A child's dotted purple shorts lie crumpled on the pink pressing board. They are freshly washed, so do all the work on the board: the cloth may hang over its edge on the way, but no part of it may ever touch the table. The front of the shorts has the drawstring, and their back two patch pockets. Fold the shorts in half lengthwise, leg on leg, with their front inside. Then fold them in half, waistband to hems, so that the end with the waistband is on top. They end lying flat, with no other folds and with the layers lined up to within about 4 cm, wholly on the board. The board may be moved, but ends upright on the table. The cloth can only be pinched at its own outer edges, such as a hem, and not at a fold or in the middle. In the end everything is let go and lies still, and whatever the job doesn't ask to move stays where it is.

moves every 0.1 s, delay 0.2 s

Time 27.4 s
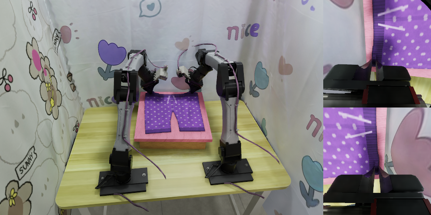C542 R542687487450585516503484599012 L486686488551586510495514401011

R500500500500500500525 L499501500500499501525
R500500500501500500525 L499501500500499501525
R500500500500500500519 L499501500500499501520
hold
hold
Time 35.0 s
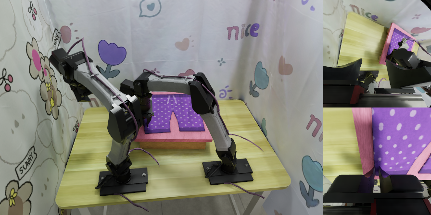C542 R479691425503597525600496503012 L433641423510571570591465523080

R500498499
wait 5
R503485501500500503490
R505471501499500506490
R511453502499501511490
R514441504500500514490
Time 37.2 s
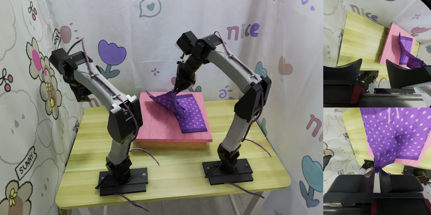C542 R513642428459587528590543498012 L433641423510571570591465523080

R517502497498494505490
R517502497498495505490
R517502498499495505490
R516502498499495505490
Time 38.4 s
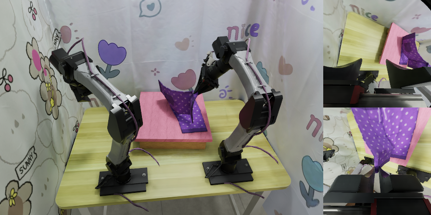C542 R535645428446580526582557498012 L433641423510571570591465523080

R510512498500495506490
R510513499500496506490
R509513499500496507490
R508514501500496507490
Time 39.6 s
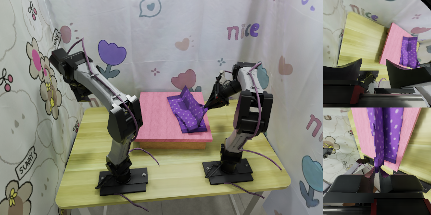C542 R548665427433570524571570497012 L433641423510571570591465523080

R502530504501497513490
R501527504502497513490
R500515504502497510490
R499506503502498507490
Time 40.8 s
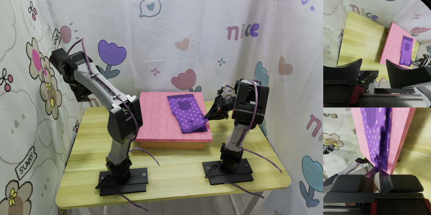C542 R550680427421557523559581500012 L433641423510571570591465523080

hold
hold
hold
hold
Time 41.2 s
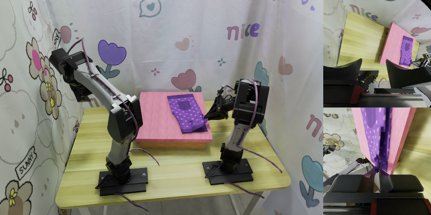C542 R549680427421556523558582499012 L433641423510571570591465523080

R501499501501500500525
R501499501501500500525
R500499501501500500519
hold
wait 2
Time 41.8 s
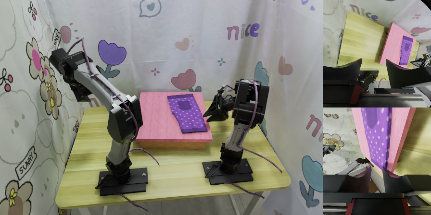C542 R550680427421556523558582500035 L433641423510571570591465523080

hold
R502490498
R504482495
R506474493
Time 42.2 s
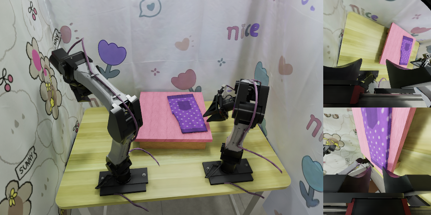C542 R550680427421556523558582500035 L433641423510571570591465523080

R507471492503499498500
R502480503507492493510
R497491514510485488511
R491500524511476481506
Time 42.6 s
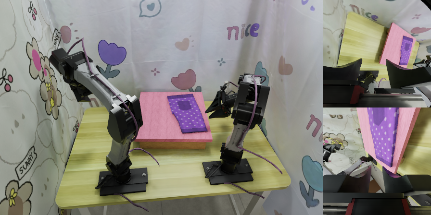C542 R551671426420556522557582498037 L433641423510571570591465523080

R489505531511471477500
R489507536514469474500
R491509537515468472500
R493510538517467472500
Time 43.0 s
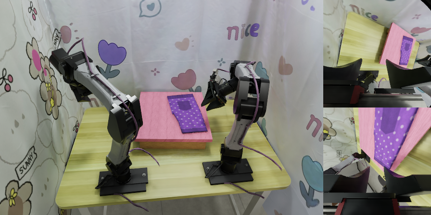C542 R547668434425566510566571525045 L433641423510571570591465523080

R494511539517466472500
R496513538517465472500
R496514539518464472500
R497515540518463473500
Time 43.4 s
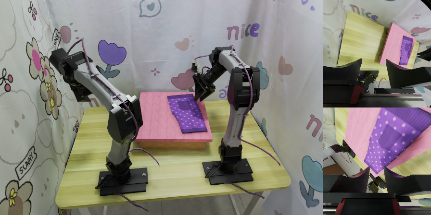C542 R542669448442582499565547560045 L433641423510571570591465523080

R498515542519463473500
R498517544519462473500
R498517544519461473500
R497517544519461473500
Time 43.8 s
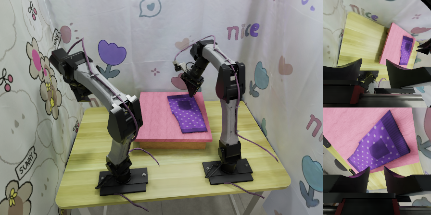C542 R538673462464593498544519588045 L433641423510571570591465523080

R497516545519461473500
R499513538516467476500
R501511533514473479500
R504506523510483485500
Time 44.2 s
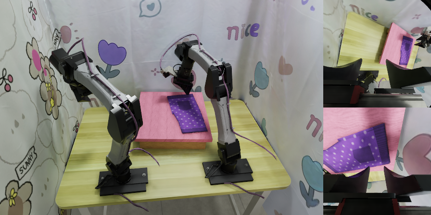C542 R534678476484599505508496600045 L433641423510571570591465523080

R506503514506490489500
R506502508503495492500
R504502505502497494500
R503504503501498495500
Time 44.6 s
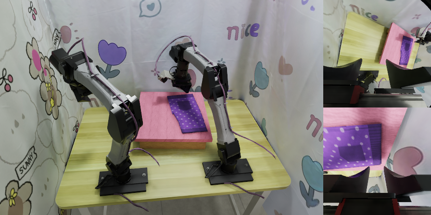C542 R534679482493599511489488599045 L433641423510571570591465523080

R503504502501499495500
R502504502501500496500
R501503501
R501502500
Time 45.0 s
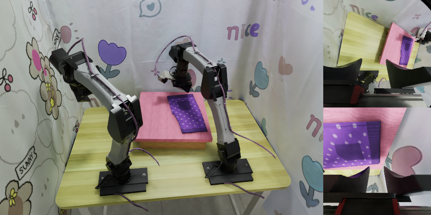C542 R535679483496599513487487598045 L433641423510571570591465523080

hold
hold
R500502498
R500502498
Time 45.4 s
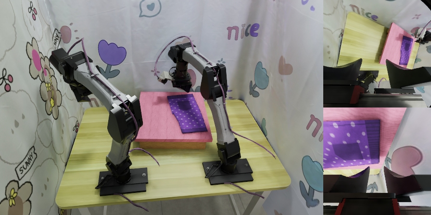C542 R535679483498599514486486598045 L433641423510571570591465523080

R500502498
R500501498
hold
hold
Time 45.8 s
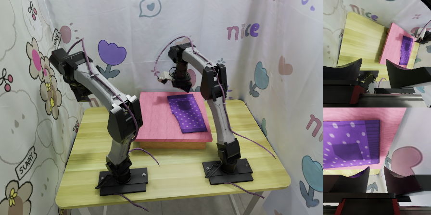C542 R535680483498599514486486598045 L433641423510571570591465523080

R499508501
R498514503
R498514503
R498512502
R498512502499500500500
R499511501
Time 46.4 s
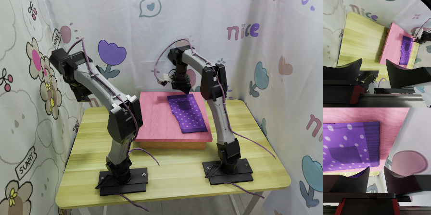C542 R535684484498599513486487598045 L433641423510571570591465523080

R499512501
R499510501
R499509501
R499510501
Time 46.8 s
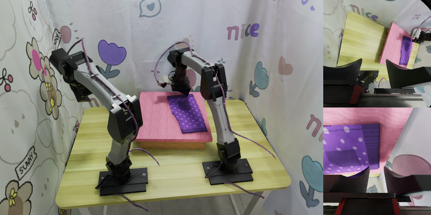C542 R535687484498599513486487598045 L433641423510571570591465523080

R500511501
R500507500
R500503501
R500502501
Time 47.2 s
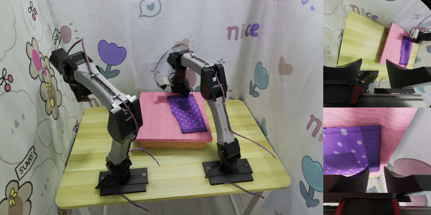C542 R535689485499599513486487598045 L433641423510571570591465523080

R500502501
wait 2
R500502501499501501460
R500502500499501501460
R500502501499501501474
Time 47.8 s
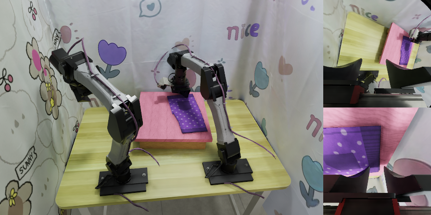C542 R535689485499599513486487598036 L433641423510571570591465523080

R500500500500500501489
R499500500500500501489
R499500500500500501489
hold
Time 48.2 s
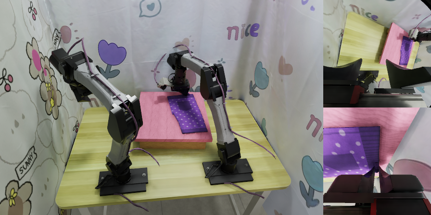C542 R534690485499599513486487598012 L433641423510571570591465523080

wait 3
R498493505501504501490
R497485511502508501490
R497467508508507501490
R499450502515505502490
R503436491519503501490
R505423482522502501490
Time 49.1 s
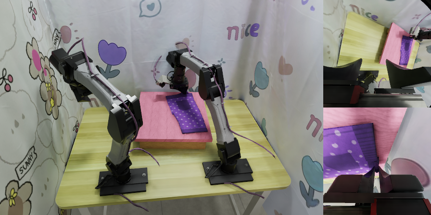C542 R533688487498599514491486599012 L433641423510571570591465523080

R506422474523501501490
R509431469522502501490
R512443463520503499490
R512450458520503499490
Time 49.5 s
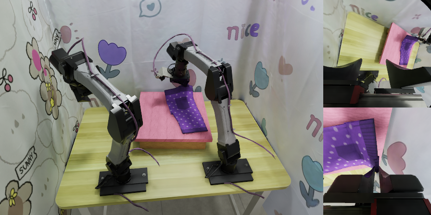C542 R532670481494595531492468595012 L433641423510571570591465523080

R513457454520503499490
R515461451520504499490
R517468449520505500490
R517475448520505500490
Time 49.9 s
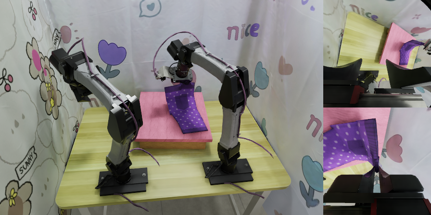C542 R532658466493588547491453588012 L433641423510571570591465523080

R518485448520506500490
R518491450520507500490
R519499452520508501490
R519504455520509502490
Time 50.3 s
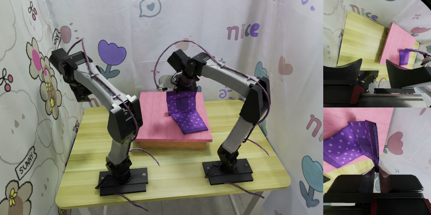C542 R533655447491580560489439579012 L433641423510571570591465523080

R518510459521509504490
R518515463522510505490
R518521468522510505490
R517524473523510507490
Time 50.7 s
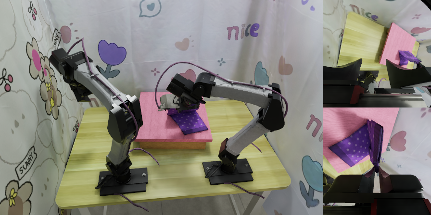C542 R534662429491570570486429569012 L433641423510571570591465523080

R514527479523510509490
R510530483524509511490
R506524490521507512490
R504519493517506513490
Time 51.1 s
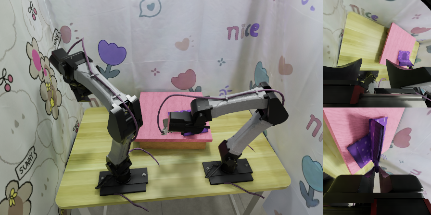C542 R537675417494558581485419557012 L433641423510571570591465523080

R501504499513504512490
R499495502510503510490
R498489505508501508490
R498488505507499505490
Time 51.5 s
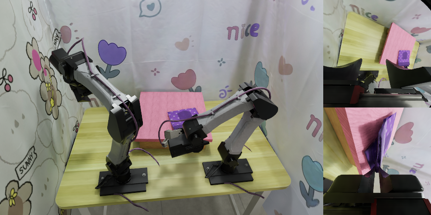C542 R539685413496548587492413548012 L433641423510571570591465523080

R498488505507498503490
R498489505507498502490
R499490504506498502490
R500492503505499502490
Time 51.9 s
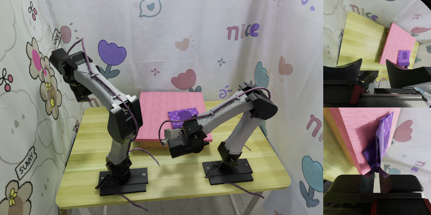C542 R539684413496546589495411546012 L433641423510571570591465523080

R500495502503499501490
R500498501
hold
hold
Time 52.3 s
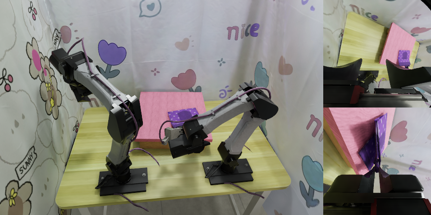C542 R538682414494542591496409542012 L433641423510571570591465523080

hold
hold
R500500499499500500525
R500500500499500499525
R500500500499500500519
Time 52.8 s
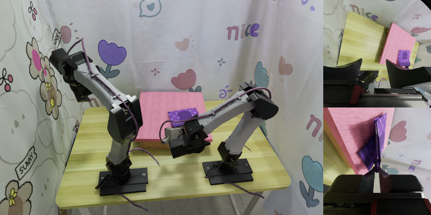C542 R538682415494541591496409541014 L433641423510571570591465523080

hold
hold
hold
hold
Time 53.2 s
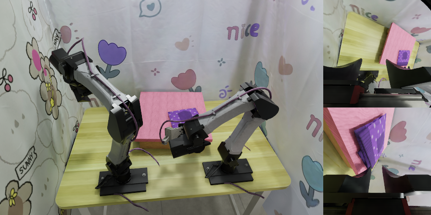C542 R538681415493541591497409541035 L433641423510571570591465523080

R502493497
R505485495
R504476492
R500471490498501507500
